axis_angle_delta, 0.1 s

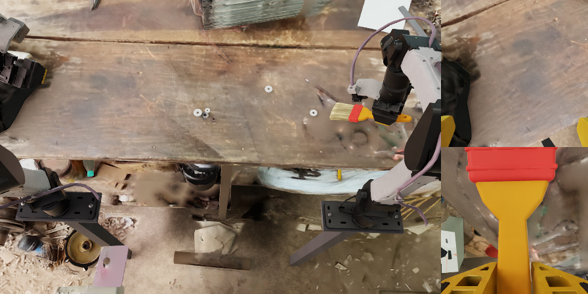R 244 -448 123, -11 -19 -97, 90 -44 -2, 24. L 269 449 252, 48 -25 -84, -42 -91 4, 94. Camera -253 -15 1011, 40 0 -92, 3 -100 2

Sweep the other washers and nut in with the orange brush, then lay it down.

right position: 0.0 0.2 -1.5; rotation: 0.72 0.07 -0.69 0.2; gripper: 0.0
left position: 0.0 0.0 0.0; gripper: 9.4
